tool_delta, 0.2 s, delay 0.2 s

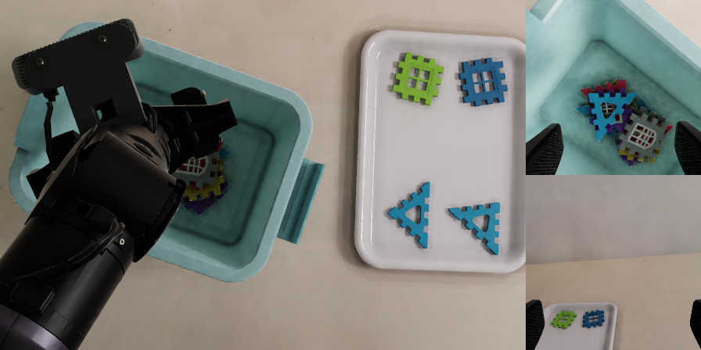R 381 504 -90, -7 12 99, 99 12 6, 100. L -69 595 67, -5 96 27, 94 -5 35, 77. Camera 729, 7 100 5, 100 -7 0

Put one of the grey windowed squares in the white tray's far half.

L492506527506497499499
